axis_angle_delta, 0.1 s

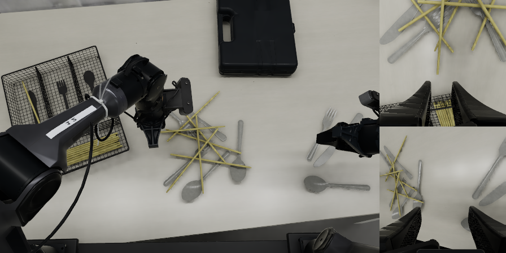R 234 -331 145, 24 49 -84, -5 -85 -52, 59. L 304 62 107, 4 0 -100, -100 -7 -4, 25. Camera -2 0 849, 37 -3 -93, -3 -100 2

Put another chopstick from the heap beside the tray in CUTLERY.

right position: 0.0 0.0 0.0; gripper: 6.0
left position: 0.4 -3.3 0.4; rotation: -0.68 0.05 -0.73 2.1; gripper: 2.6
